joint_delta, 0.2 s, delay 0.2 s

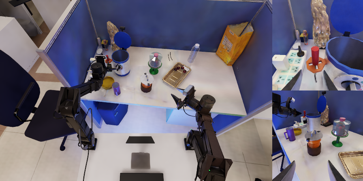R joints -14 41 14 16 -56 -10, 260 -210 192, 70 70 -13, 70 -71 1, 55. L joints -7 97 55 31 -7 0, 511 241 176, 97 -5 -26, -5 -100 0, 37. Camera -172 12 916, 52 1 -85, 1 -100 -1

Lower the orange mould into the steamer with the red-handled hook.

R500500500500500500501 L502525520516506502499
